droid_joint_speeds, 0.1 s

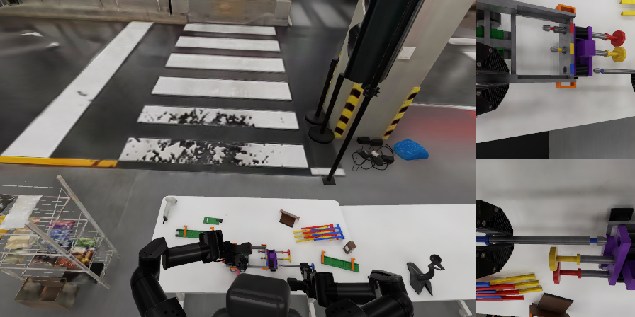R joints -63 -66 120 -120 -20 49 -31, 378 -329 55, 71 -3 -71, 71 -3 71, 11. L joints -66 36 -97 -100 38 38 -26, 380 -9 87, -2 -51 -86, -100 4 0, 12. Camera -95 78 1398, 69 -4 -72, -2 -100 3

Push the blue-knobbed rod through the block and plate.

[0.01, 0.05, -0.03, -0.04, -0.07, 0.10, -0.04, 1.00, 0.00, 0.00, 0.00, 0.00, 0.00, 0.00, 0.00, 1.00]
